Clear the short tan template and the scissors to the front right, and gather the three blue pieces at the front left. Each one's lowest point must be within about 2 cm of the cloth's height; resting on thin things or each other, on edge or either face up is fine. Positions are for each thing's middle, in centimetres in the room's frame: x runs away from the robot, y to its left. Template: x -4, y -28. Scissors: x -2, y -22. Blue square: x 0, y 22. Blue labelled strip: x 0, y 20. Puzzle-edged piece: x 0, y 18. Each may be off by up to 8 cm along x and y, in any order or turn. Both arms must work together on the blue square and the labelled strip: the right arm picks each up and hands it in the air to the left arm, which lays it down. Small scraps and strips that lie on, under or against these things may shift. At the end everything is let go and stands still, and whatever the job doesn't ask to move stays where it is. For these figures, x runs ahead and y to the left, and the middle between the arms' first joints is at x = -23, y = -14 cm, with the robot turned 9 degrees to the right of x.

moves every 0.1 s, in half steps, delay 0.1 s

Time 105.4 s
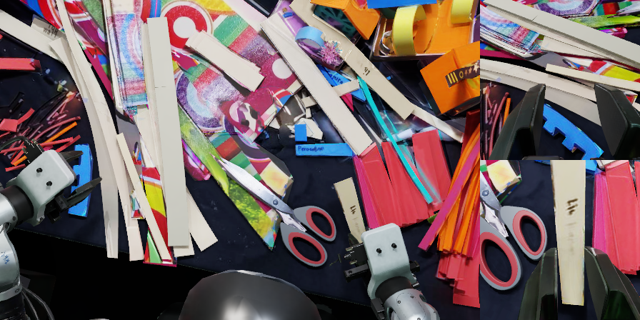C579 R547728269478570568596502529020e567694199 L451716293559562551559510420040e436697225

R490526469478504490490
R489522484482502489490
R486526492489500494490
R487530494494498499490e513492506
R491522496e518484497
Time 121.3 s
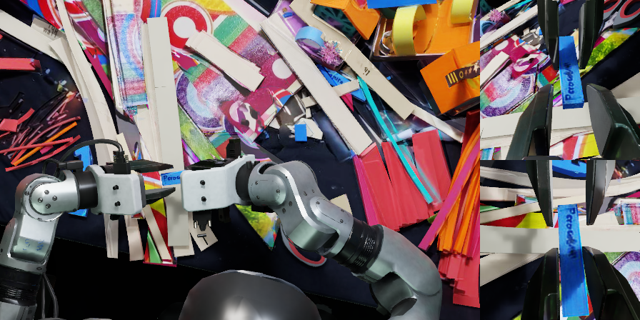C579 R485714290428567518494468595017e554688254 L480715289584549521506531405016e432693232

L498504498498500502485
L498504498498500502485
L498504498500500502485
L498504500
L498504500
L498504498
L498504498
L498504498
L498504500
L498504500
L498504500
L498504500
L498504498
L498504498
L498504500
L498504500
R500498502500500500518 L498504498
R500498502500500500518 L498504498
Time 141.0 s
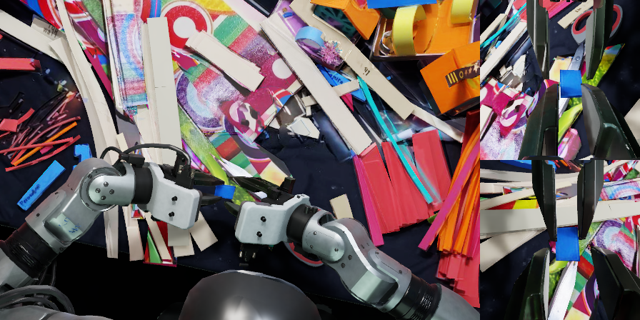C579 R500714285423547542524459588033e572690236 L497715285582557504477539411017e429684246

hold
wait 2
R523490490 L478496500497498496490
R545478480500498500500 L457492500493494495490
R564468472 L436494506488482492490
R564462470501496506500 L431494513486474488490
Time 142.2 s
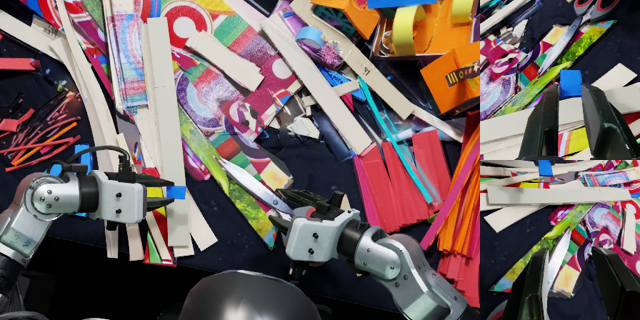C579 R516708279423548543523459588033e581681225 L477718285583554513498526403017e426680235

R501492496 L423502510491468494490
R500498498 L430500509491470496490e502504467
L428500505493470495490e502504465
L421502500489466498490
L429502499489470498490
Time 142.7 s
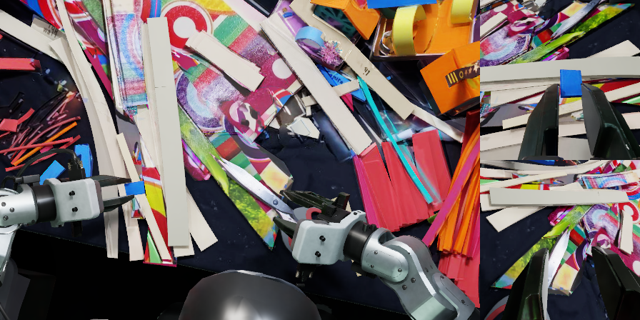C579 R516707279422547542523459588033e582680224 L461719285580554526519518404017e426680228

L430502496491470497490
L425506491491466497490
L431508488491470497490
L432512484493470497490
L429518480491468497490
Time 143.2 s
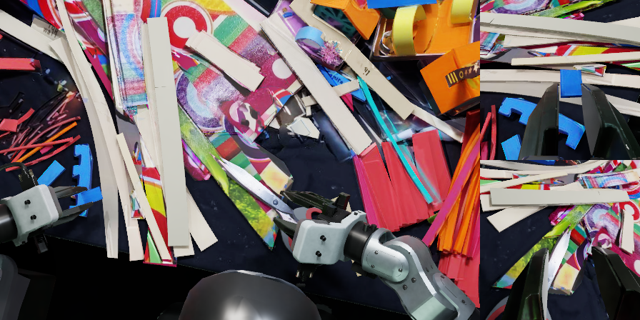C579 R517707279422547542524460588033e582680224 L447721283573556538539512409017e426679222

L433520478491468497490
L433526476489466498490e512516477
L432532472489464498490
L440532472489470498490
L453538478488472500490
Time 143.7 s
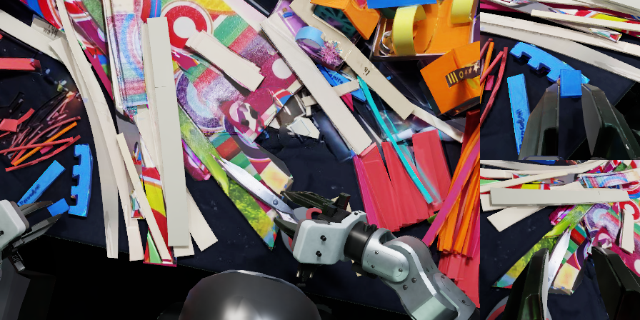C579 R517707279422547542524460588033e582680223 L434728277564558550559504420017e428682218

L465542484489468498490
L479546487489476498490
L492542491491488497490
L497528492494496501490
L496518489
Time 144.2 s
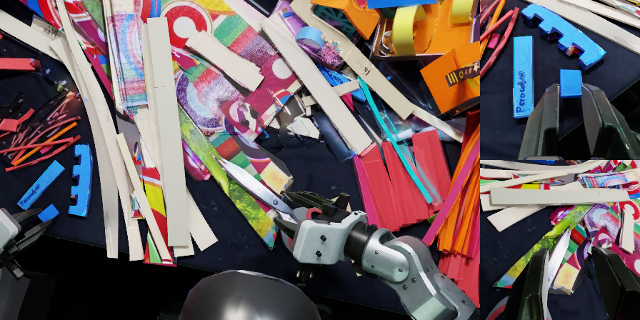C579 R517707279422547542524460588033e582680223 L431734277559559556568501427017e430685218

L496510489496498501517
L496506491498498498517
L496506491498496498514
L497504492
L497504492
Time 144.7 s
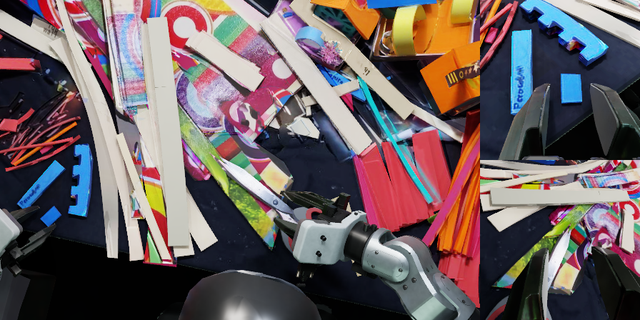C579 R517707279422547542524460588033e582680223 L431735276558559556569501428032e430686218

L497504492
L497504492
L492486487
L489468484
L488452488
L489450498
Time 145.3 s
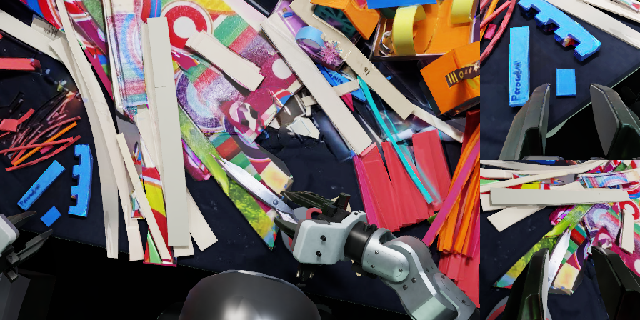C579 R517707279422547542524460588033e582680223 L430732274558560555569500428032e430683216

L492456499
L492466499
L494472499
L493476497
L493478497
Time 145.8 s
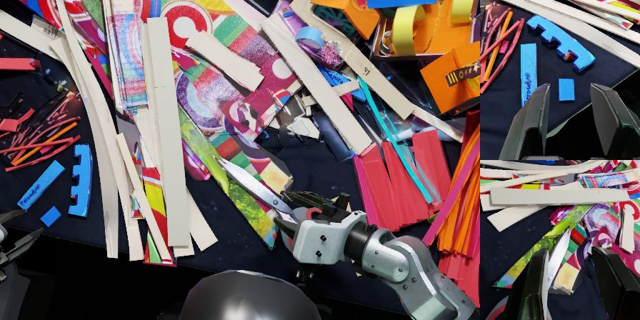C579 R517707279422547542524460588033e582680223 L429725274558560555569500428032e428678214

L493480497
L493482497
L493484495
L493484495
L493488497
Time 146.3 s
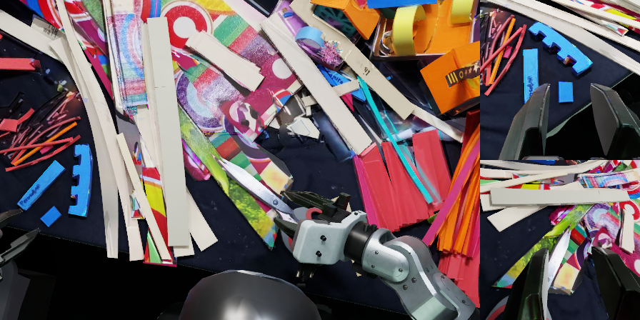C579 R517707279422547542524460588033e582680223 L429722274558560556569500428032e428676213

L494492499
L493496497
L493498497
L493498497
L493498497
L493498497
L493498497
L493498497
L495498497
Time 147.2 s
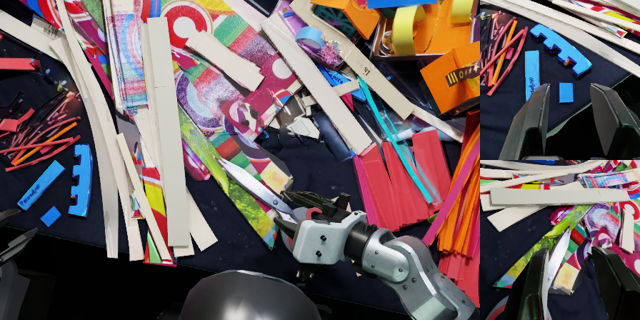C579 R517707279422547542524460588033e582680223 L428721274558559556570500428032e428675213

hold
hold
hold
hold
hold
